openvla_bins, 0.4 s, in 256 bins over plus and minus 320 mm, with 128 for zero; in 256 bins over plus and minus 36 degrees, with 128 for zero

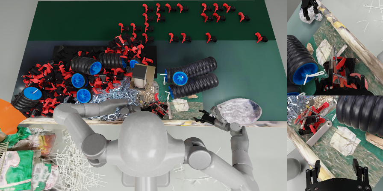R 403 143 1155, -67 -29 68, 65 -67 35, 71. L 82 127 1157, 86 17 48, -37 86 35, 26. Camera 1281, -1 -30 -95

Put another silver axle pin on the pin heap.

128 128 128 128 128 128 255 129 128 127 125 129 123 100
